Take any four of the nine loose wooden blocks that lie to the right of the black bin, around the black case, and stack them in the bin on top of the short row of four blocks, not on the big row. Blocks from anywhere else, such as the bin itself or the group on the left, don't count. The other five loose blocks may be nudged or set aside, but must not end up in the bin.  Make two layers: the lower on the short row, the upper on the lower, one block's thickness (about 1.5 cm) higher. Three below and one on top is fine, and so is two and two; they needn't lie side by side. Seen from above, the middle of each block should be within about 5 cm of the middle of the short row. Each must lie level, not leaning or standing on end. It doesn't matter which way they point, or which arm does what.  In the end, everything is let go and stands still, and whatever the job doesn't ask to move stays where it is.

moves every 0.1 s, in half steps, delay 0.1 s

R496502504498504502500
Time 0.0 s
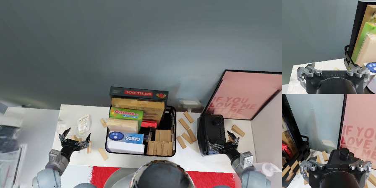C568 R591769307479559578597501525104e579728162 L425768311522556580597500474104e438732167

R493502509494506503500
R482502520491512507486e530508515
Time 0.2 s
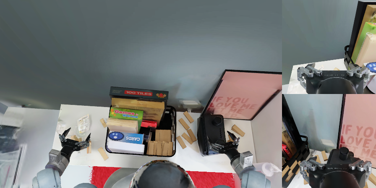C568 R591770307480561577597503522104e580728163 L425768311522556580597500474104e438732167

R475504529487518512486e614454511
R464508534482522514475
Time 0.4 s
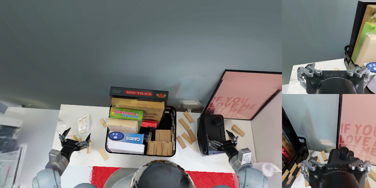C568 R590769310483562577598507516096e586727164 L425768311522556580597500474104e438732167

R459520531473524513483
R450522538469526514474e682462628
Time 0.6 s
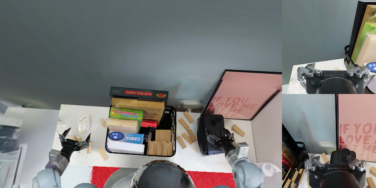C568 R588770314487565575599512507082e602721168 L425768311522556580597500474104e438732167

R445522547465526512482e650506668
R440524557460518501475e631536725
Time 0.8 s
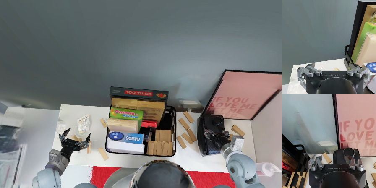C568 R583772319490573568598519494063e619720183 L425768311522556580597500474104e438732167

R435522568457508491483e601546768
R451518564463490478488e577516753
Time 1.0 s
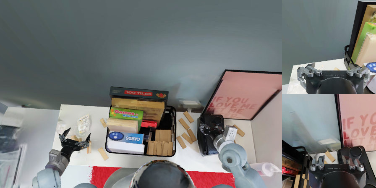C568 R576775324492581558597518487049e628723203 L425768311522556580597500474104e438732167

R466508558472476469500e562470724
R481510546482468468500e550432673
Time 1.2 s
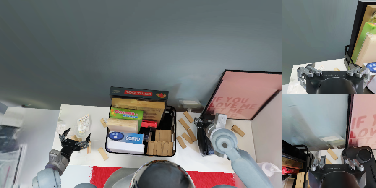C568 R573776327495586550599511491046e633723220 L425768311522556580597500474104e438732167

R488514538489468473500
R491528523487468477500
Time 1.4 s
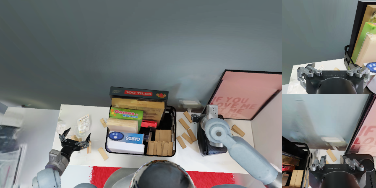C568 R570778332500590544600498506045e639714240 L425768311522556580597500474104e438732167

R492534521490466479500e518396607
R502544516490466479500
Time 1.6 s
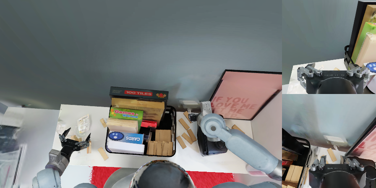C568 R568781334500592540598492519045e641705250 L425768311522556580597500474104e438732167

R504552514492464479500
R509556511492466481500
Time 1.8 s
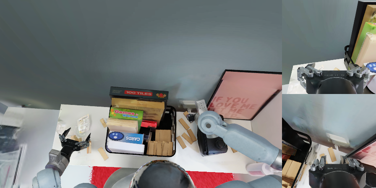C568 R568787335501593537594486532045e641696259 L425768311522556580597500474104e438732167

R509560505492468483500
R511550505494474487500
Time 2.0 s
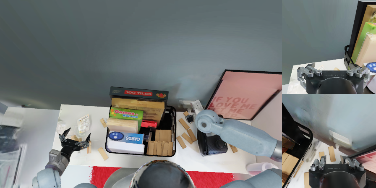C568 R568792336502594535588482543045e639690266 L425768311522556580597500474104e438732167

R508544499495480491500
R508528501497486494500
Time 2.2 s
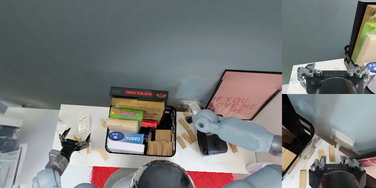C568 R568797336502594534584480550045e638687270 L425768311522556580597500474104e438732167

R506518497498492496500e489476525
R504508500e492480519
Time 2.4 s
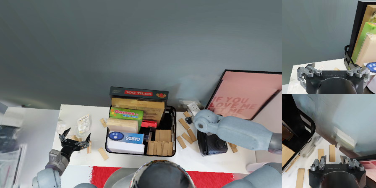C568 R569799336502594533582480553045e637686272 L425768311522556580597500474104e438732167

hold
hold
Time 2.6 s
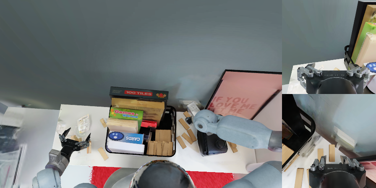C568 R569799336503594533582479554045e637684273 L425768311522556580597500474104e438732167

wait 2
R500512504
R499522508
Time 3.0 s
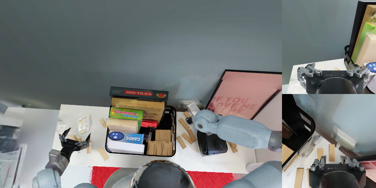C568 R569800336503594533582479553045e636684274 L425768311522556580597500474104e438732167

R500546514
R500564518e469504550
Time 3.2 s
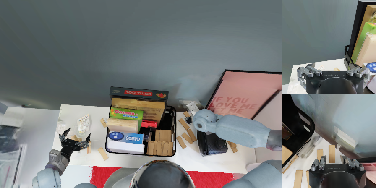C568 R568803338502594533582479554045e634685277 L425768311522556580597500474104e438732167

R504564516e466498550
R510550517
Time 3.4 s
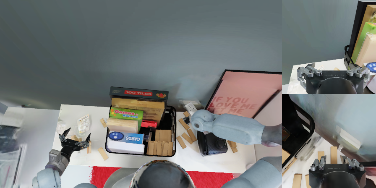C568 R568810339502594533582480554045e631686281 L425768311522556580597500474104e438732167

R510538513
R509536505
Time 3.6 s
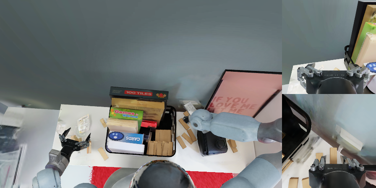C568 R568814341503594533582479553045e630686284 L425768311522556580597500474104e438732167

R506530501e483494524
R506524499e481488526
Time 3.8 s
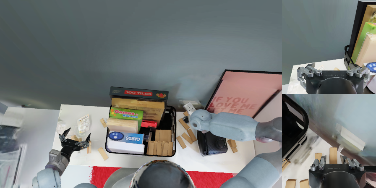C568 R569818341502594533582479553045e628687286 L425768311522556580597500474104e438732167

R506510501500500498468
R506504501500502498468
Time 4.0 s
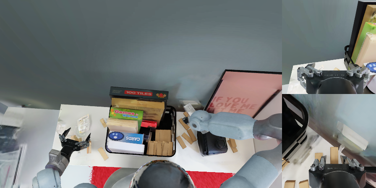C568 R569819341503594533582479553035e627686287 L425768311522556580597500474104e438732167

R500500502500500500477
R500500500500500500490e495492507
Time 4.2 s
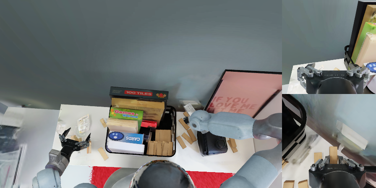C568 R569819341503594533582479553024e626686288 L425768311522556580597500474104e438732167

R500500500500500500490e495492507
R500500500500500500489
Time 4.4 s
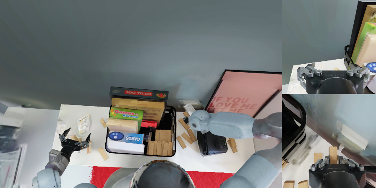C568 R569819341503594533582479553024e626685288 L425768311522556580597500474104e438732167

hold
hold
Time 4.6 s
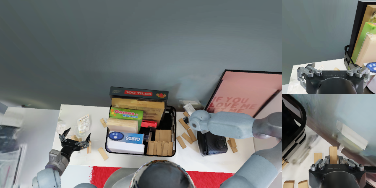C568 R569819341503594533582479553024e626685288 L425768311522556580597500474104e438732167

R500488500
R500478500
R500450500500504500490
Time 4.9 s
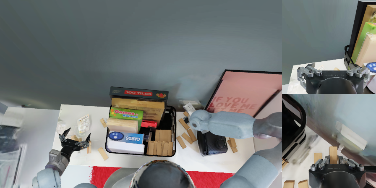C568 R570817341503594533582479553024e627683287 L425768311522556580597500474104e438732167

R498426500500506500490e513452488
R493398505502506502490e516438482
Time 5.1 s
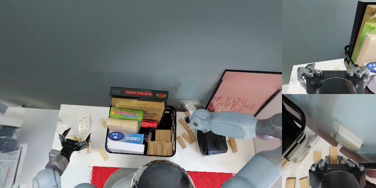C568 R570810341504595532584479551024e628679286 L425768311522556580597500474104e438732167

R496386502500506500490
R487384493500510500490
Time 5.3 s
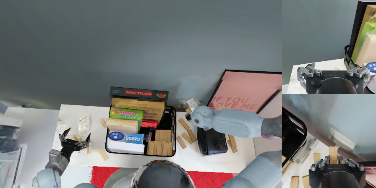C568 R571799341506595531585479548024e630673283 L425768311522556580597500474104e438732167

R473382493502512502490
R442410470502520502490
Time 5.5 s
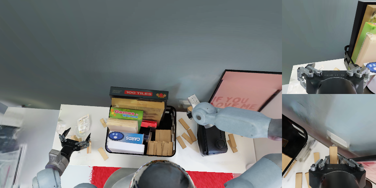C568 R569787339507595531588479544024e631669282 L425768311522556580597500474104e438732167

R420436455504528502490e456470551
R400470435500526502490e432488578
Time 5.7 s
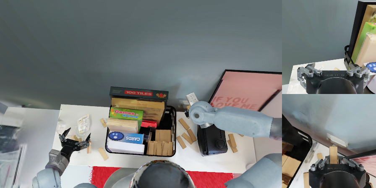C568 R561781335511595531592479532024e627666286 L425768311522556580597500474104e438732167

R400488435500528500490
R399504431500530500490
